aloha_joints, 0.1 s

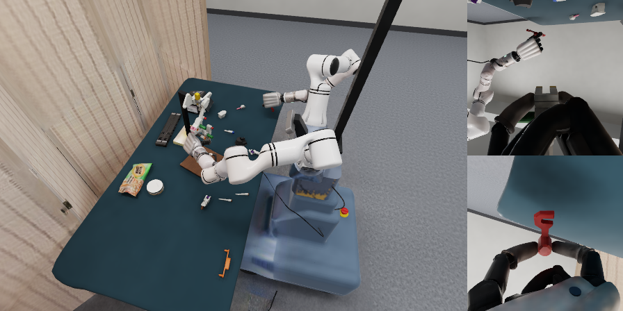R joints -34 -85 41 -104 -95 34 -105, 217 -480 70, 17 -78 -61, 90 37 -22, 15, tips 14 96 115, 4 115 148, -8 77 94, -25 82 78, -43 76 77. L joints -69 -84 -1 -67 83 43 -62, 461 -1 183, -39 -91 -16, 92 -40 1, 24, tips 18 96 115, 44 117 141, 34 76 79, 51 74 70, 61 81 51. Camera 133 785 1053, 15 -63 -76, -97 -24 0
[-1.209, -1.458, -0.012, -1.167, 1.455, 0.744, -1.076, 0.24, 0.018, 0.096, 0.115, 0.044, 0.117, 0.141, 0.034, 0.076, 0.079, 0.051, 0.074, 0.070, 0.061, 0.081, 0.051, -0.597, -1.480, 0.710, -1.818, -1.665, 0.586, -1.833, 0.15, 0.014, 0.096, 0.115, 0.004, 0.115, 0.148, -0.008, 0.077, 0.094, -0.025, 0.082, 0.078, -0.043, 0.076, 0.077]

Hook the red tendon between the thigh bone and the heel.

[-1.209, -1.458, -0.012, -1.167, 1.455, 0.744, -1.076, 0.14, 0.018, 0.096, 0.115, 0.044, 0.117, 0.141, 0.034, 0.076, 0.079, 0.051, 0.074, 0.070, 0.061, 0.081, 0.051, -0.635, -1.489, 0.743, -1.912, -1.440, 0.500, -2.217, 0.00, 0.014, 0.096, 0.115, 0.004, 0.115, 0.148, -0.008, 0.077, 0.094, -0.025, 0.082, 0.078, -0.043, 0.076, 0.077]
